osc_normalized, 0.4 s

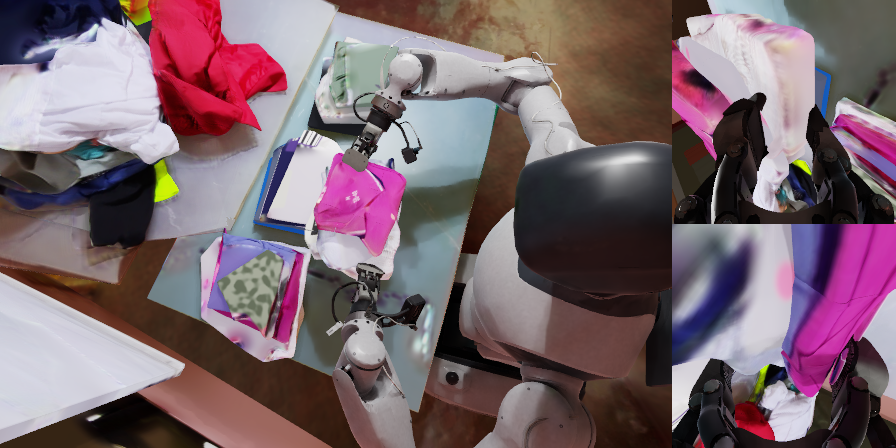R 427 -200 259, 28 85 -45, 5 46 89, 89. L 339 39 232, 7 -77 -63, 7 64 -77, 33. Camera 366 207 1172, 7 -28 -96, -97 -24 -1

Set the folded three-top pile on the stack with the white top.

[0.224, -0.180, -0.004, 0.003, 0.000, 0.001, -0.42, 0.220, -0.186, 0.011, 0.000, 0.000, 0.000, 0.63]
